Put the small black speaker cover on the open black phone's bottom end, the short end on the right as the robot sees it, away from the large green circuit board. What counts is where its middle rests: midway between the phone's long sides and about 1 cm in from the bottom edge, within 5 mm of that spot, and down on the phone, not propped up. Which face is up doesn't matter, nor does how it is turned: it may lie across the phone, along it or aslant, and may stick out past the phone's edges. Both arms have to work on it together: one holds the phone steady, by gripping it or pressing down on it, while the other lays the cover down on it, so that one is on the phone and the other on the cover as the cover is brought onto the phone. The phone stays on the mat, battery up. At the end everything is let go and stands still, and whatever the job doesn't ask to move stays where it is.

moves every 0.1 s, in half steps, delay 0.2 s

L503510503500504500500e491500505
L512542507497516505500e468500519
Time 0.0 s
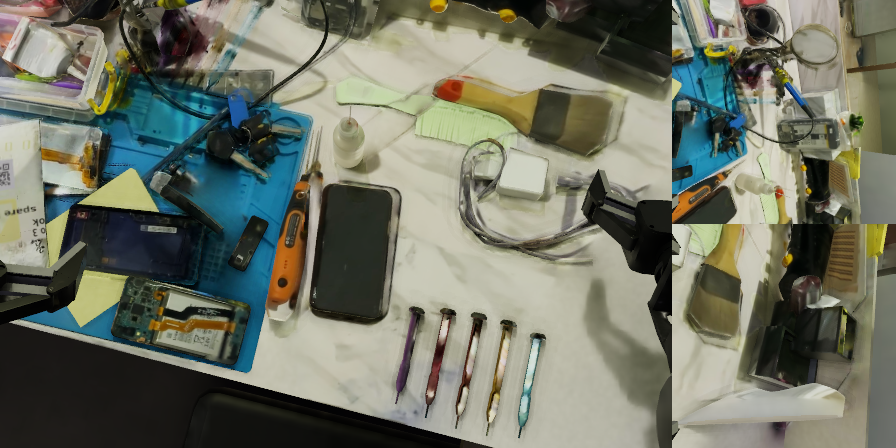C577 R582688308507559581600499491107e563652182 L438656291541558570587498451107e415625169

L528586505492532510500e439500542
L542624493487546514500e421498559
L543654469481558520500e414492573
L534668441478564525500e416486579
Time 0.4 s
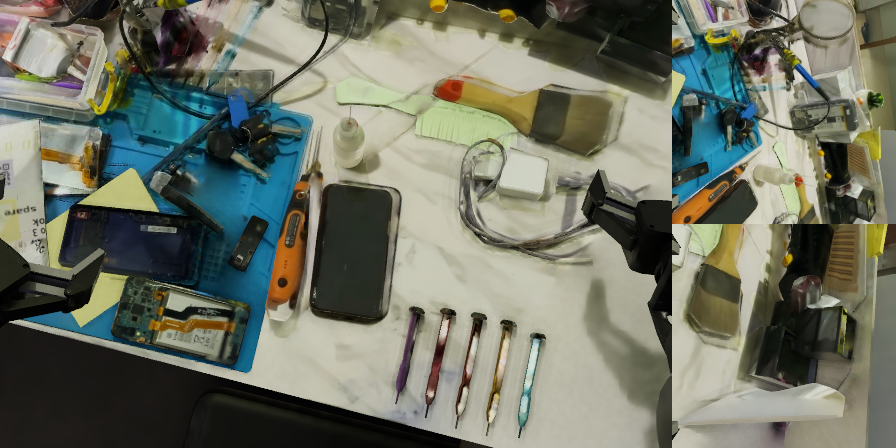C577 R582688308507559581600499491107e563652182 L441668292548562562578501438107e407624174

L518658421478562527500e428482576
L498630416480552524500e445482563
L492580440486534516500e467488540
L495534474493514506500e488496518
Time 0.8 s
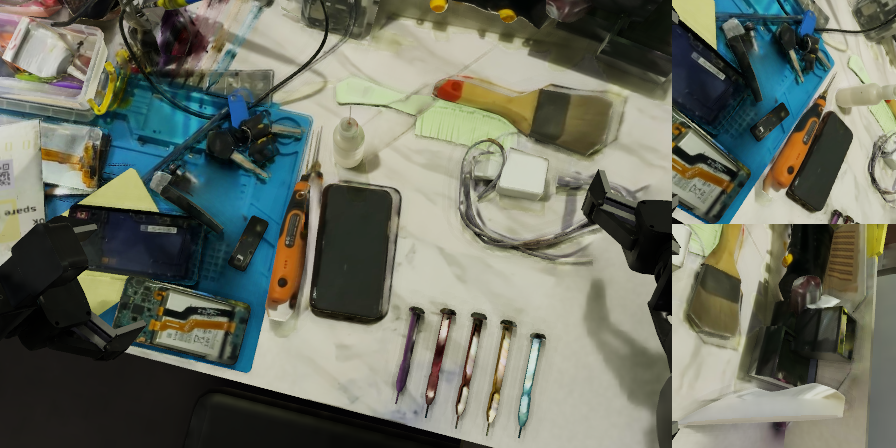C577 R582688308507559581600499491107e563652182 L446699280555578529544502410107e392622188

L501506496
hold
hold
hold
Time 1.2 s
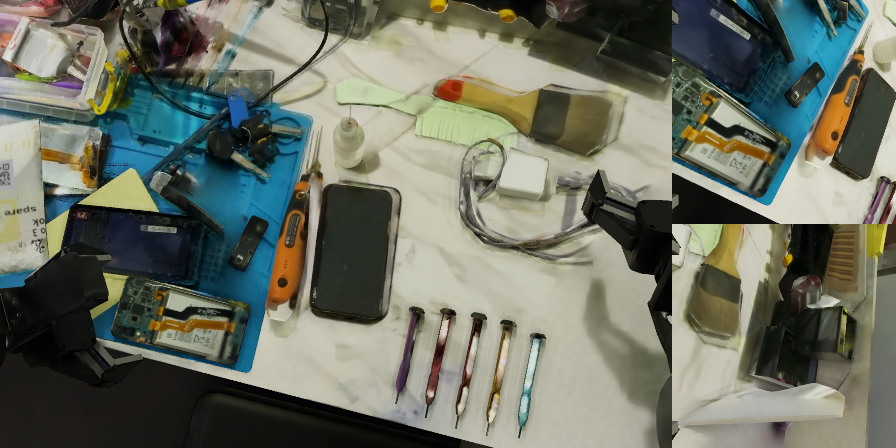C577 R582688308507559581600499491107e563652182 L445707274554582519535499406107e389620192

R469500494498490499500
R441500487495482497500
R442500487495484497500
R441502487493482496491e540492493
R432502486493478496491e549490497
R428498487495476495493
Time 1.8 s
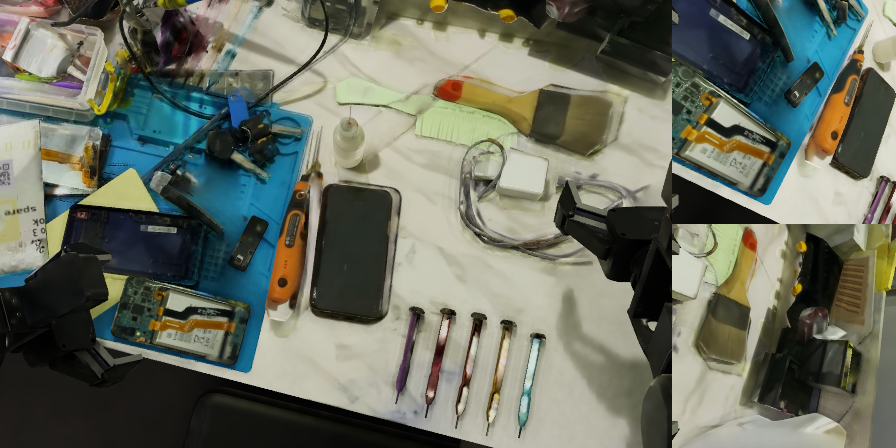C577 R572688306500561579600498501106e565652180 L445707274554582519535499406107e389620192

R452500492497486497500
R454500492495486497494
R441502489493482496494
R426498489495478495500
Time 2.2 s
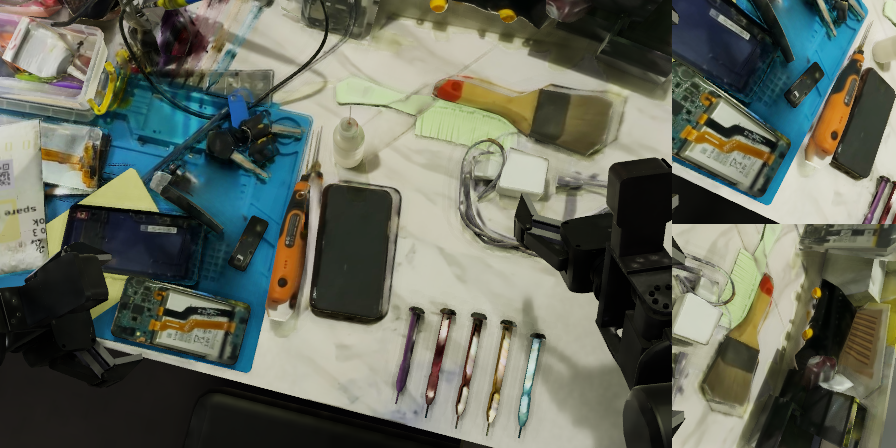C577 R560689303492565576599496514097e572650180 L445707274554582519535499406107e389620192

R453498494498486499500e522496513
R452500492498486499495e521496517
R442502491495480495495
R424502488493476496500
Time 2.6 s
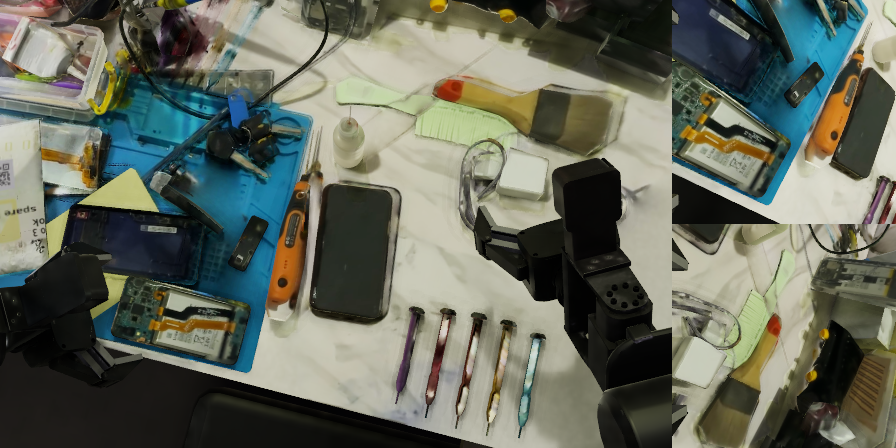C577 R548689301484568572596495526092e574650183 L445706274554582519535499406107e389620192

R455496496497486497500
R453500496497486497494
R440504492495482495494
R425504490493478496495
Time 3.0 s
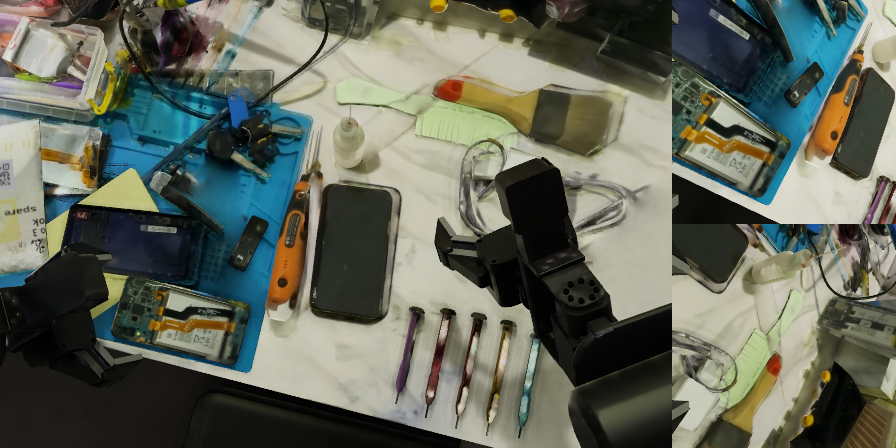C577 R537690299477571567592494538088e576650188 L445706274554582519535499406107e389620192

R453502494496486499500
R453502496498486499494
R440508492495482495494
R425508492493478496500
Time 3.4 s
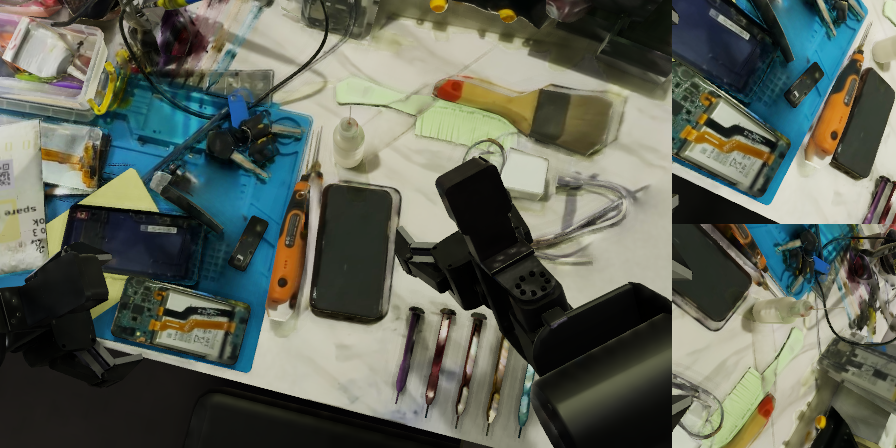C577 R525691297471574561587493549082e576651194 L445706274554582519535499406107e389620192

R453502496498486499500
R456504498497486497500
R440512494493480496500e497496551
R424508494493478496500e492494560
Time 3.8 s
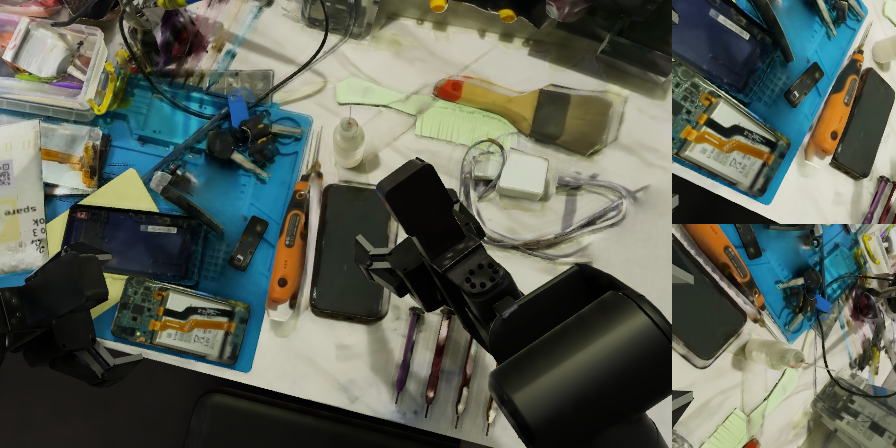C577 R514692296466577554580494559077e574651201 L445706274554582519535499406107e389620192

R458504499497486497500
R454508498498486499500
R443516495495482495500
R426516493493478496500
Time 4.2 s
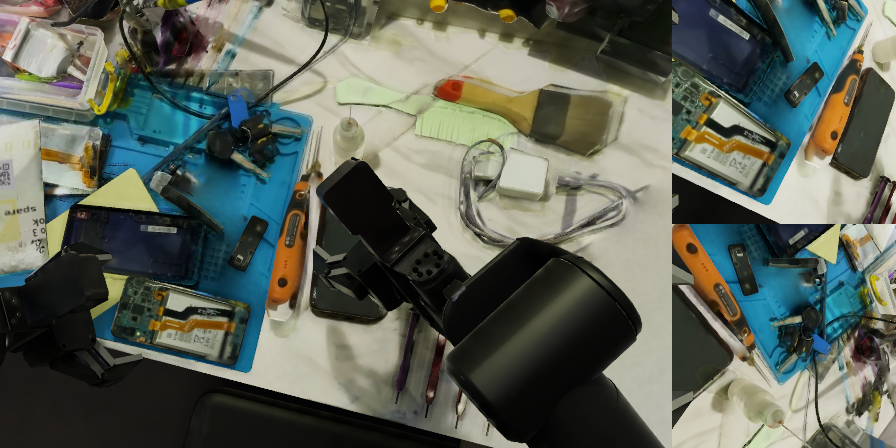C577 R502694294461580546572495569077e573650210 L445706274554582519535499406107e389620192

R456508500497486497500
R459514501497486497500
R444524499495480495500
R435522499495480495500e477480560
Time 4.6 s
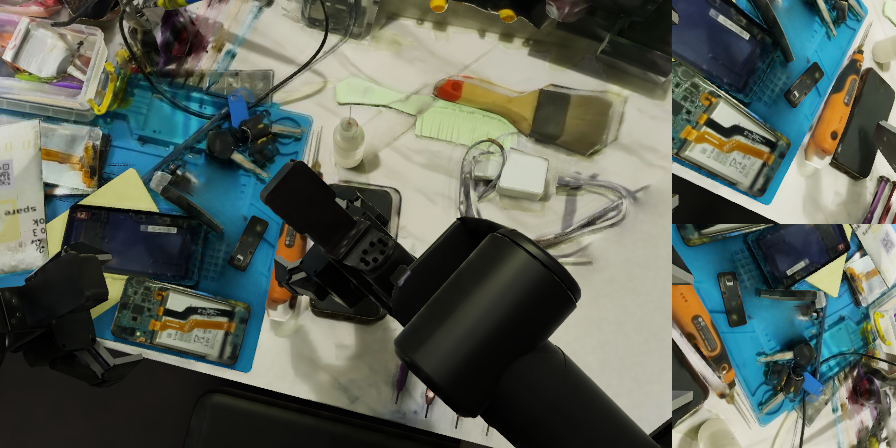C577 R491697293458582538563496577077e569649218 L445706274554582519535499406107e389620192

R457514501497486497500e488482547
R474518509497488497500
R473522507496488499500
R474520505498490499500
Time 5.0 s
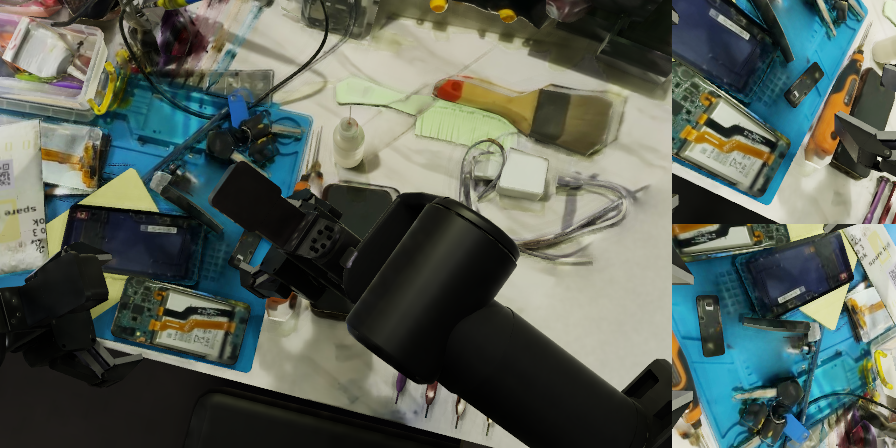C577 R481701293456585530553498585077e565646227 L445706274554582519535499406107e389620192

R480518503499492496500
R482514503499494498500
R486510504498494499500
R490510503e498486523
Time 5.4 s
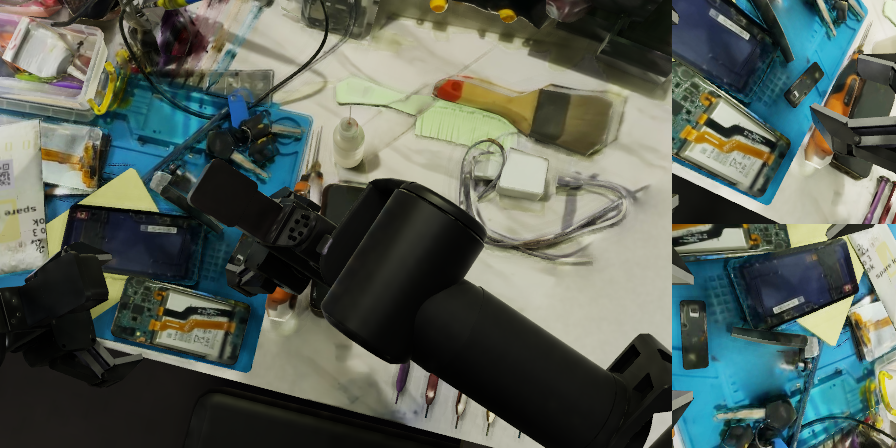C577 R476705293455586525548499588077e562643232 L445706274554582519535499406107e389620192

R489508505499496498500e498486523
R491510505
R488508503500494500500
R492506500
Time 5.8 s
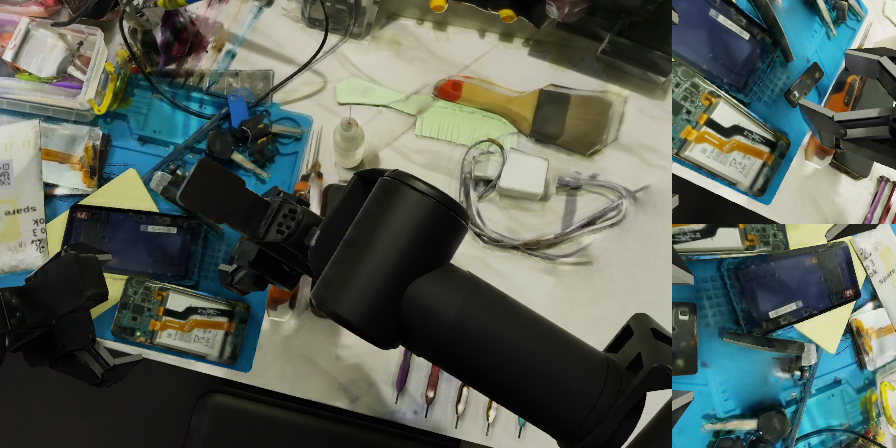C577 R474707294455586523545500589077e561641236 L445706274554582519535499406107e389620192

R499502504
hold
hold
hold
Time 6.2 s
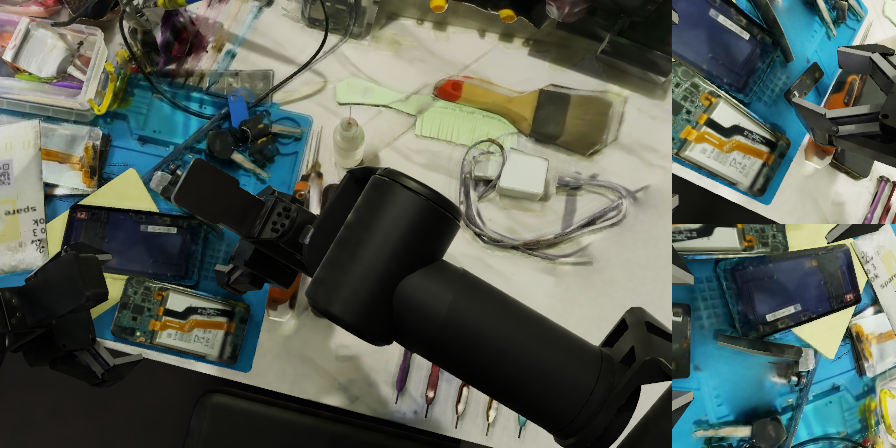C577 R473708294455586522543500590077e560641237 L445706274554582519535499406107e389620192

hold
R498504501 L501504502500498500460
R499510502 L501506502500498500460
R499512502 L501508502500498500460
R499512502 L501508502500498500460
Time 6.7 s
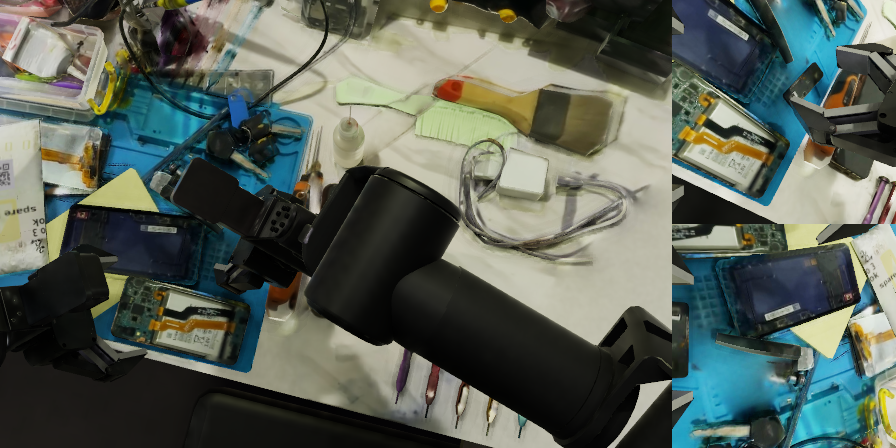C577 R472709294454586522543500590077e560641237 L446707274554582519535499406089e389621193

R498508501 L501506502500500500460
R498508501 L501506502500500500460
R498508501 L501508502500498500462
R498510501e499492513 L500508500500498500476
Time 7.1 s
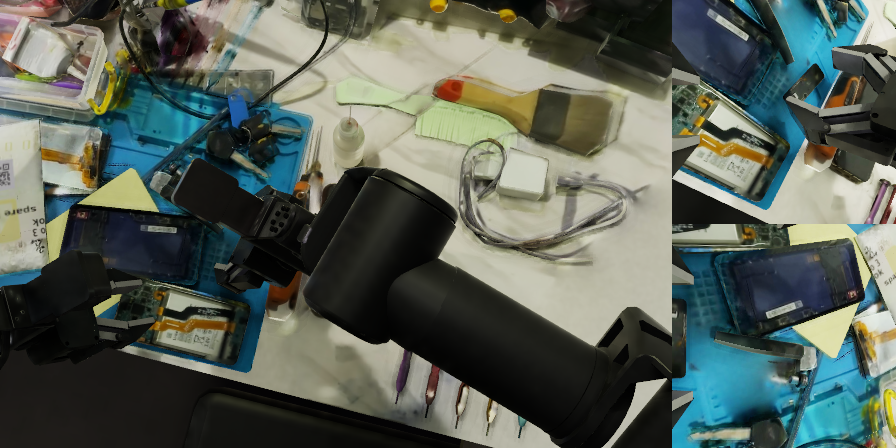C577 R472711295455586522543500590077e559641237 L446708275554582520535499406032e389621193

R499510502e501490512 L498508501500498500492
R504508505 L498510501
R502510501 L501512502
R500510500 L500512500
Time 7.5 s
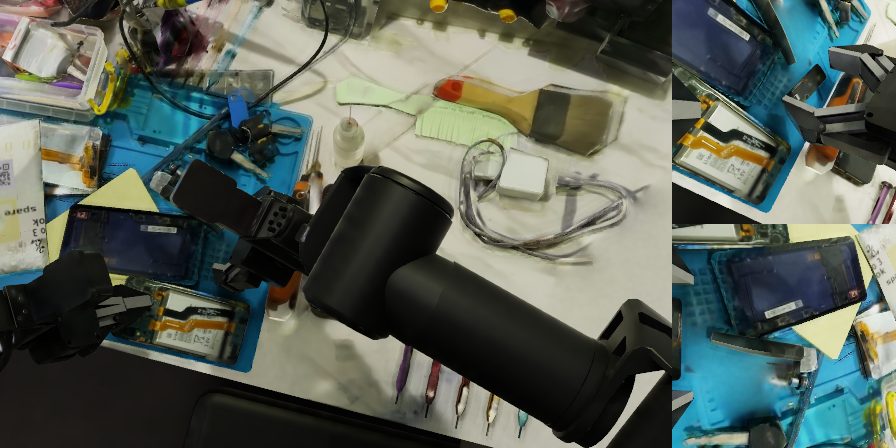C577 R471712295454586522543500590077e559640238 L446709275554582520536499407000e389622193

R500510500 L500512500
R499508498 L500512500
R499506498 L500510500
R499504498500500500479 L498508499
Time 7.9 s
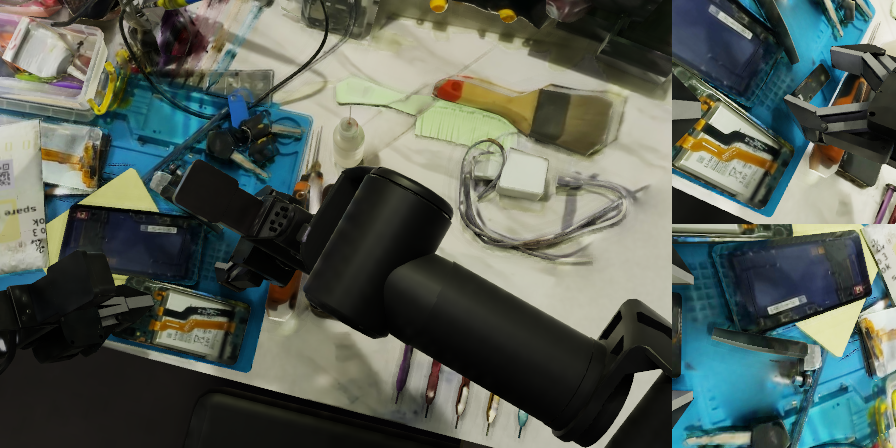C577 R472714296455586522543500590077e559640238 L446711276554582520536499407000e390623194

R499502498500500500479e502494508 L497506497
R499502498500500500486e502494508 L497506497
R506506498499500498493 L497506497
R506504498499502498493 L497506497
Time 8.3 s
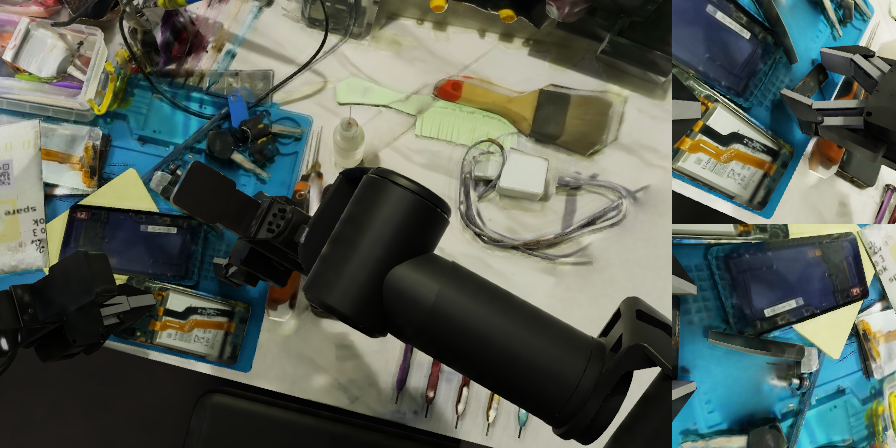C577 R471714296454586522543500590064e559639239 L446711276554581520536500407000e390623194

R506504498499502498493 L497506497
R504504499 L497506497
R504504499 L497506497
R504504499 L497506497
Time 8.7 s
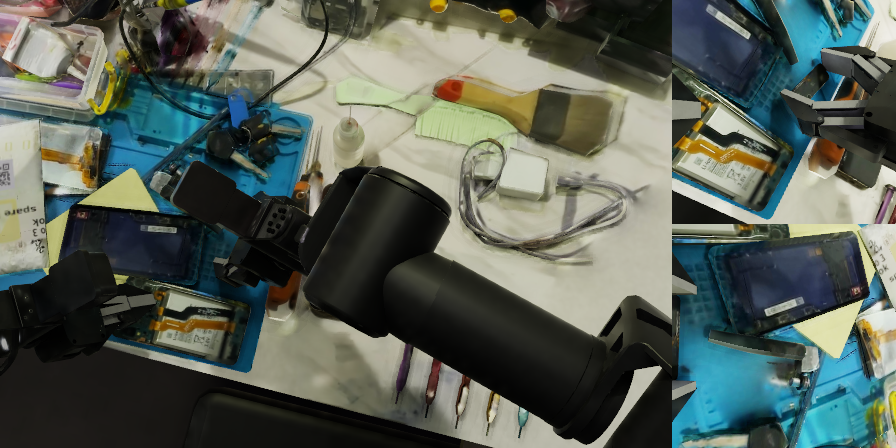C577 R471714296454586522543500590064e559639239 L446711276554581520536500407000e390623194

R504504499 L497506497
R504504499 L497506497
R504504499 L497506497
R504504499 L497506497
R504504499 L497506497
R504504499 L497506497
R504504499 L497506497
R504504499 L497506497
R504504499 L497506497
R504504499 L497506497
R504490499 L497506497
R504476499 L497506497
R497466488 L497506497
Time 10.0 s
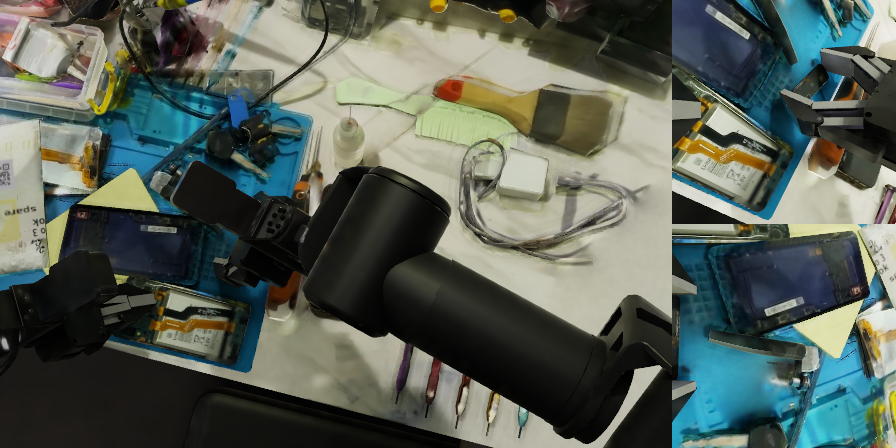C577 R471714295455586522543500590064e559639239 L447711276554581520536500407000e390624194

R488460478 L497506497
R484472450 L496506495
R484480434 L496506495
R484488450 L497506497
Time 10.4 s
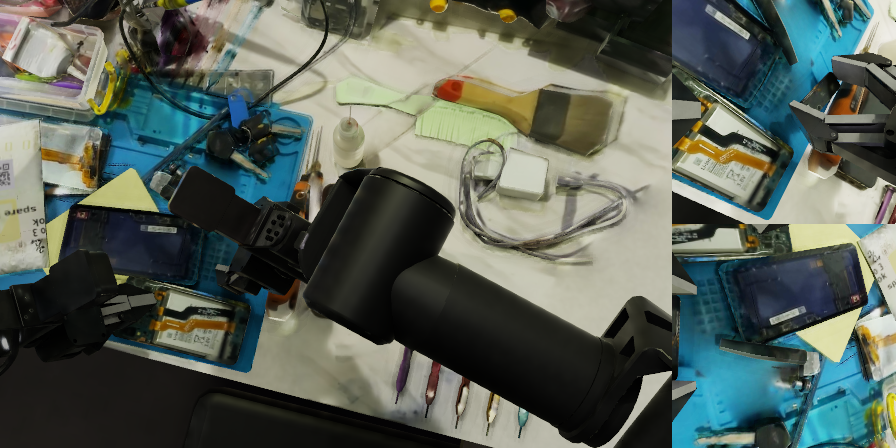C577 R472709292456587523544499590064e561640238 L447711276554581521536500407000e390624194

R484492457 L497506497
R488496456e508508485 L496506495
R486498450e510508485 L496506495
R491494474 L497506497
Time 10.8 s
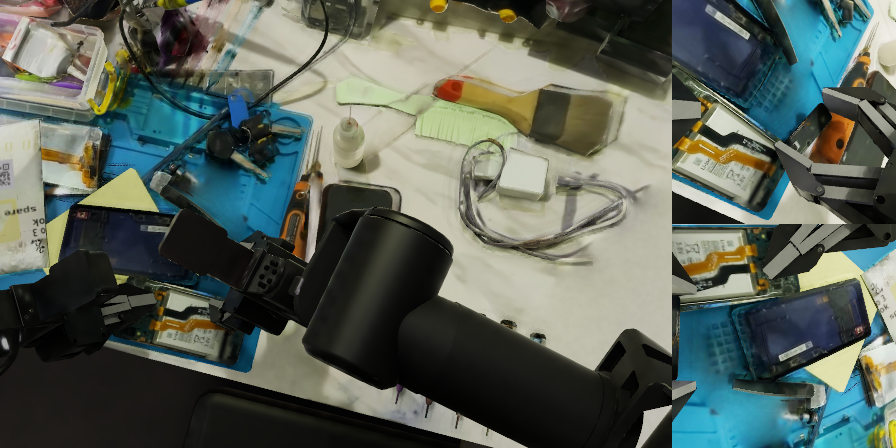C577 R471708281456587522544499590064e562643232 L447711276554581521536500407000e390624194

R490498478 L497506497
R492502479 L496506495
R492504477 L496506495
R491500484 L496506495
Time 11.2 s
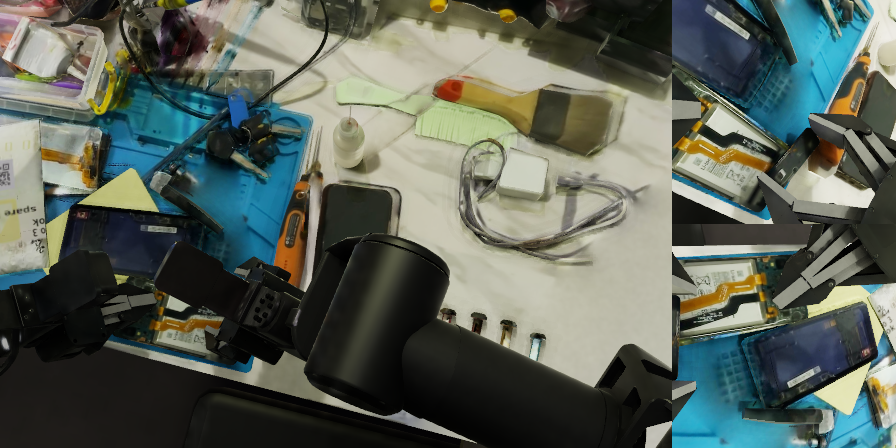C577 R470709275456587522543499590064e564645230 L447711276554581521536500407000e390624194

R490498486 L496506495
R491498488 L496506495
R490498486e505498503 L496506495
R492500486e505498505 L495506495
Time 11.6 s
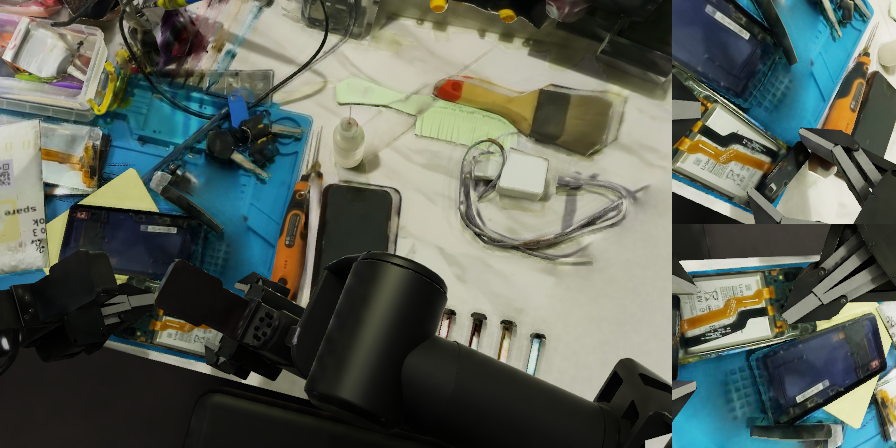C577 R470711272456587522543499590064e564646228 L447711276554581521536500407000e390624194

R495498495 L496506495
R494494500 L496506495
R494492502 L495506495
R494492502 L495506495
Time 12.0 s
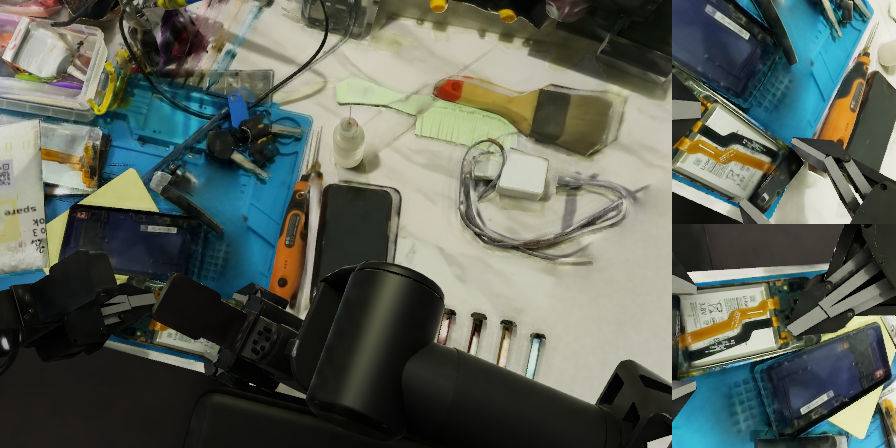C577 R469712269456587522543499590064e565646228 L447711276554581521536500407000e390624194

R494492502 L496506495
R492492502 L496506495
R495494504 L495506495
R497496503 L495506495
R496496501 L496506495
L496506495
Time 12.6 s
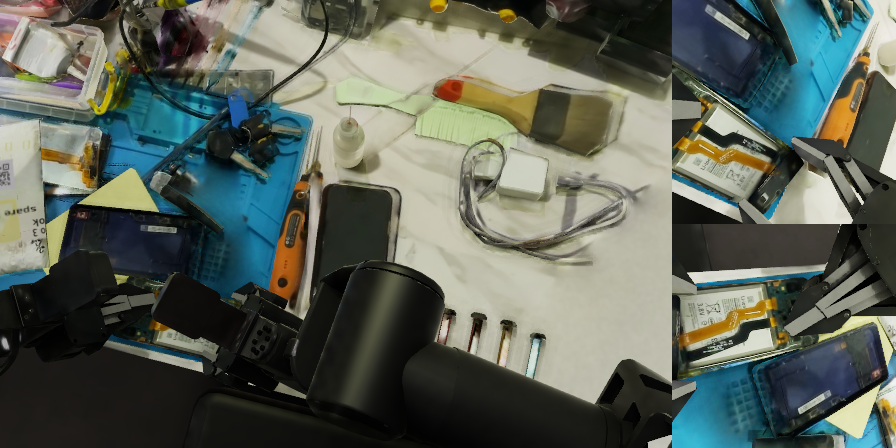C577 R469711269455587522543499590064e565645228 L447711276555581521536500407000e390624194

L495506495
L495506495
L496506495
L496506495
R499506498 L495506495
R499510498 L495506495
R501512498 L496506495
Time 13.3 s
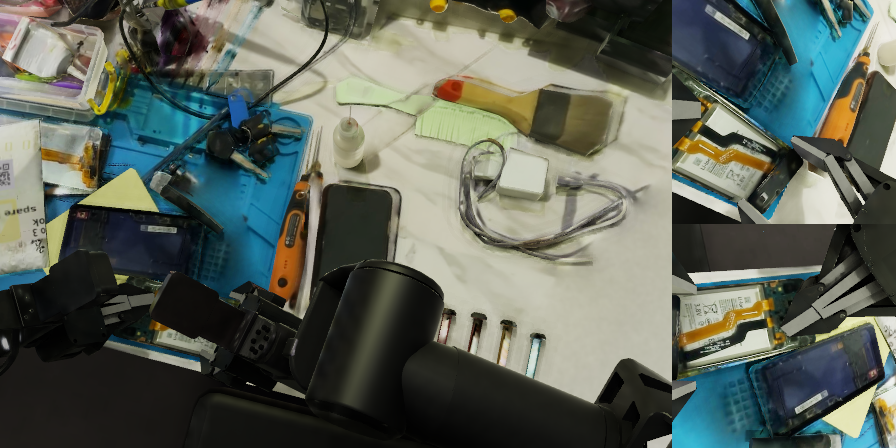C577 R468711269455586522543500590064e565645228 L447711276555581521536500407000e390624194

R501512498 L496506495
R501510498 L495506495
R501506498 L495506495
R501504498 L496506495
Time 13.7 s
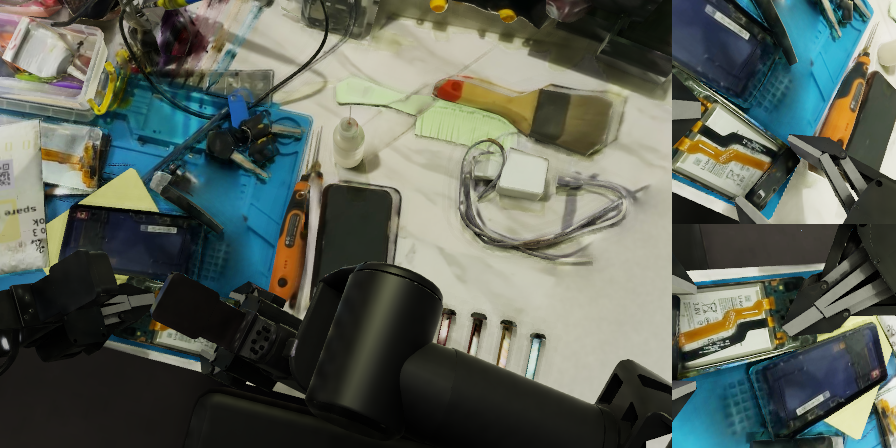C577 R468712270455586522543499590064e565645228 L447711276555581521536500407000e390624194

R501504498 L496506495
R501504498 L495506495
R501504498 L495506495
R501504498 L496506495
R501504498 L496506495
R501504498 L495506495
R501502498 L495506495
R501502498 L496506495
R501502498 L496506495
L495506495
R501502498498500501514 L495506495
R501502498498500501513 L496506495
R502502499500500500509 L496506495
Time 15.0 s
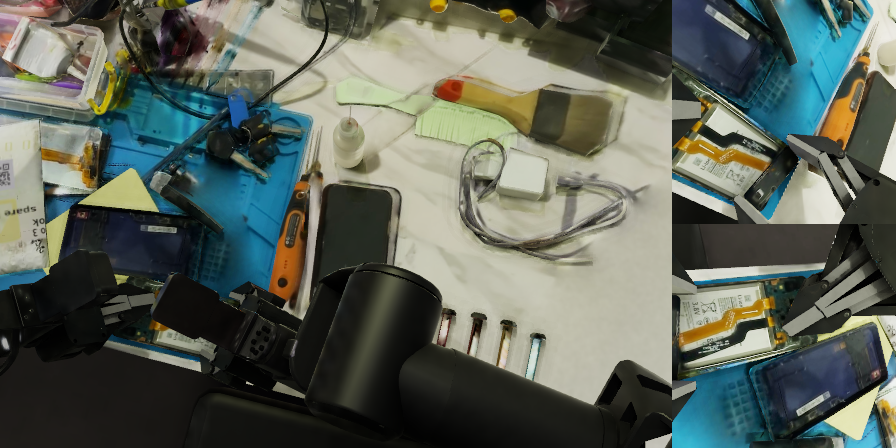C577 R468713270455586522543500590066e564646228 L447711276555581521536500407000e390624194

R499496504 L495506495
R499494504 L495504495
R497494505 L496504495
R499496504 L496506495
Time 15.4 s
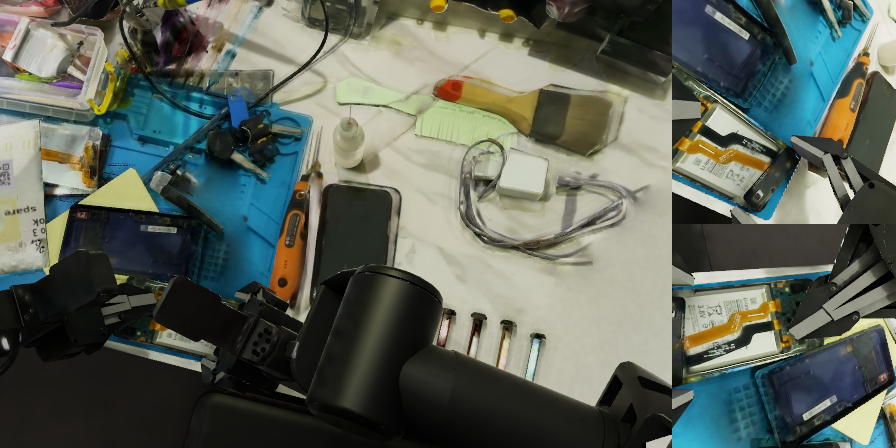C577 R469714269455587521543500590076e565646227 L447711276555581521536500407000e390624194

R499488502 L496498495
R499476502 L496492495
R504472499 L495480495
R510472497 L493470498
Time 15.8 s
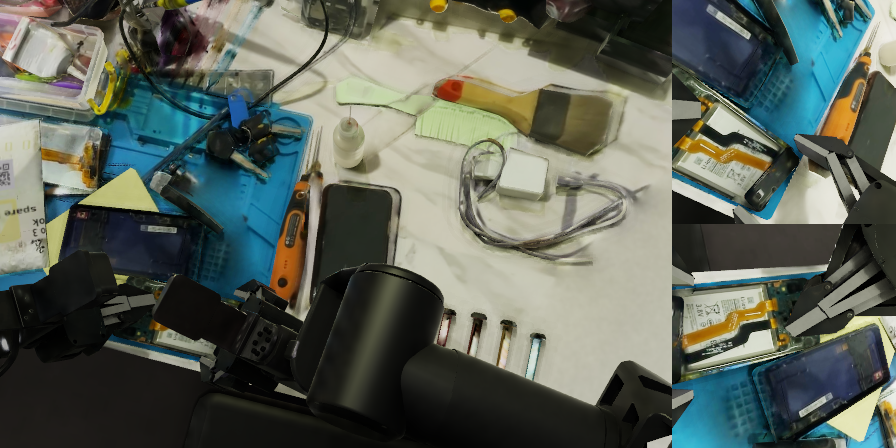C577 R469712269455586522543500590076e565646228 L446711276554582520536499407000e390623194

R513474494 L493468498
R509482495 L496478499
R509484493 L493480498
R516482491e517492510 L491478496
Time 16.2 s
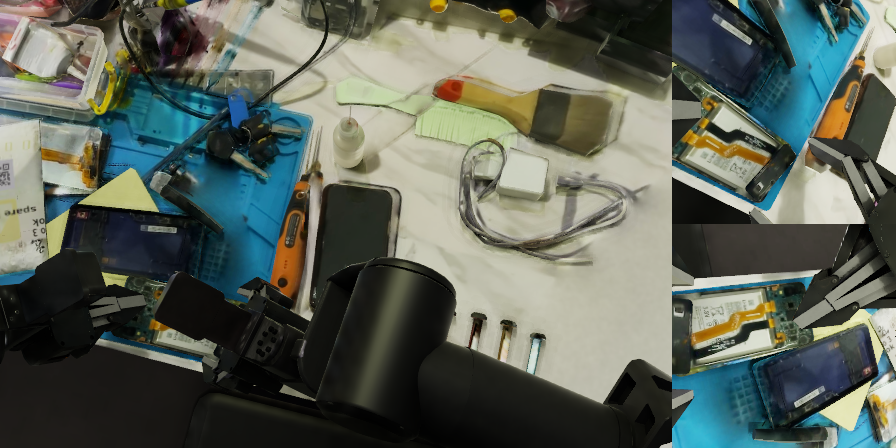C577 R470707269455586522543500590076e567645228 L445706275554582520536499407000e389621192

R518478491e522490511 L491474496
R520478499 L491474496
R514482496 L493480496
R506492498 L497490497
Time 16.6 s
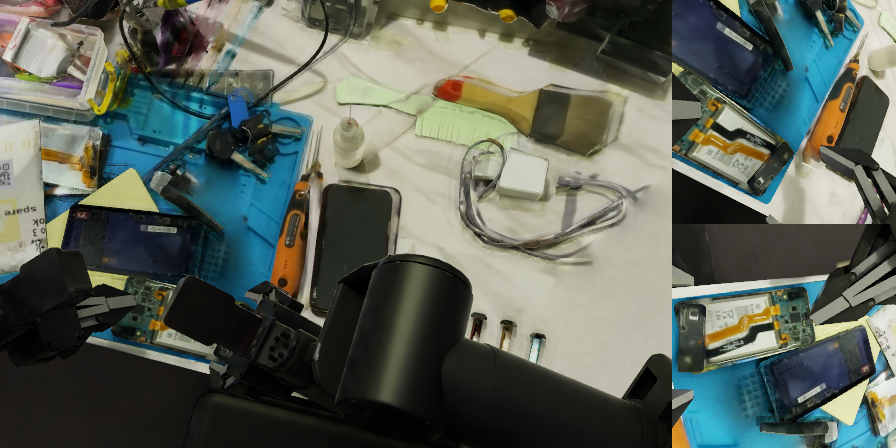C577 R473703267455586522543500590076e570644228 L443702274554582520536499407000e388618191

L500496500
hold
hold
hold
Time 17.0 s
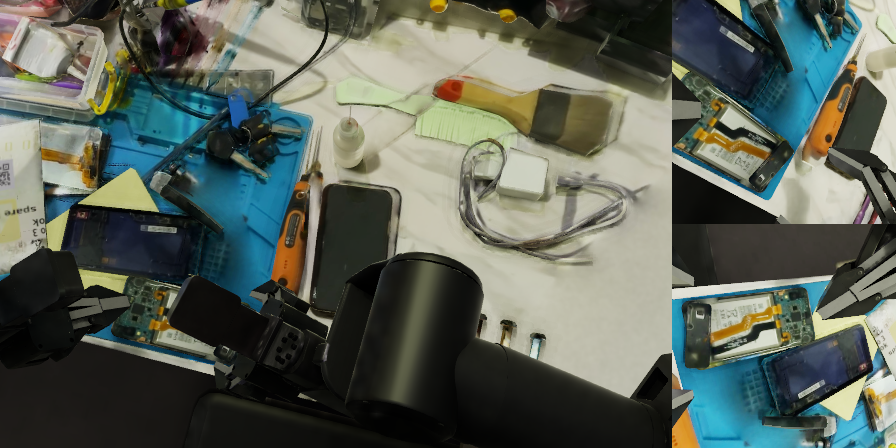C577 R474701267454586522543500590076e571644228 L442701274554582520536499407000e388617190

hold
hold
hold
hold
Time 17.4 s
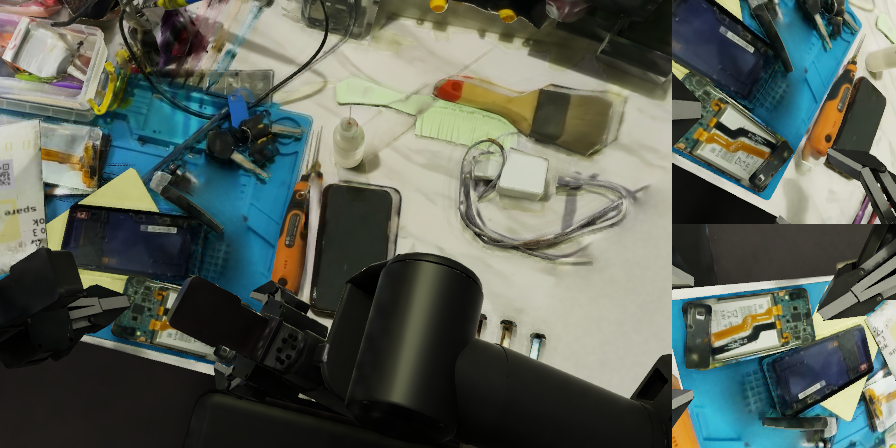C577 R474701267454586522543500590076e571644228 L442701274554582520536499407000e388617190

hold
hold
hold
hold
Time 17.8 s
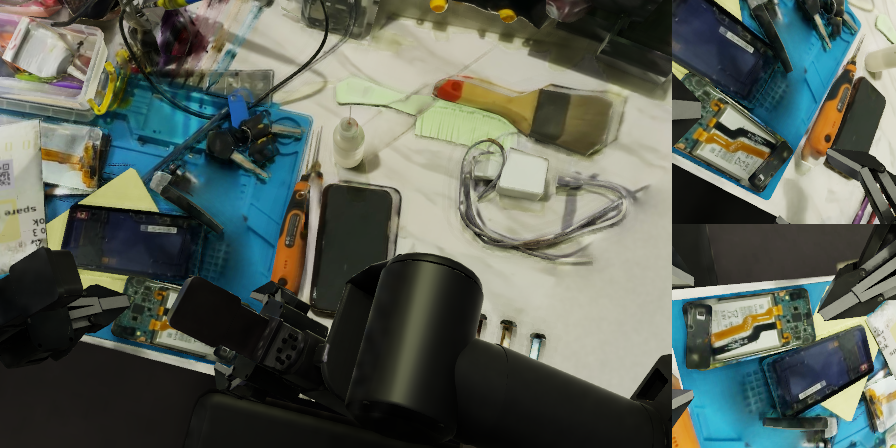C577 R475701267455586522543500590076e571644228 L442700274554582520536499407000e388617190

hold
hold
hold
hold
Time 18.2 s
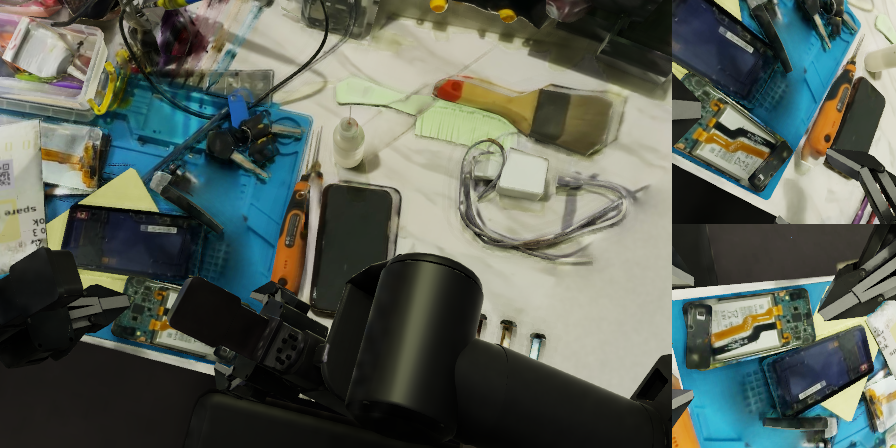C577 R475701267455586522543500590076e571644228 L442700274554582520536499407000e388617190

done
